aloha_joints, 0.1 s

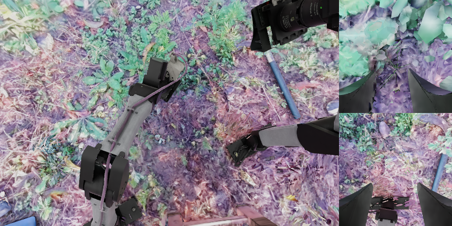R joints -12 89 117 -91 -5 -10, 278 -361 483, 45 0 -89, -2 -100 -1, 66. L joints -46 134 103 -27 11 16, 362 -97 198, 23 -50 -83, -91 -42 1, 45. Camera 145 -12 940, 16 -7 -99, -46 -89 -1
[-0.809, 2.341, 1.793, -0.464, 0.186, 0.273, 0.52, -0.212, 1.561, 2.042, -1.596, -0.093, -0.170, 0.76]

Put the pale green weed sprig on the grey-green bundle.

[-0.804, 2.328, 1.820, -0.502, 0.188, 0.278, 0.00, -0.212, 1.561, 2.042, -1.596, -0.093, -0.170, 0.75]
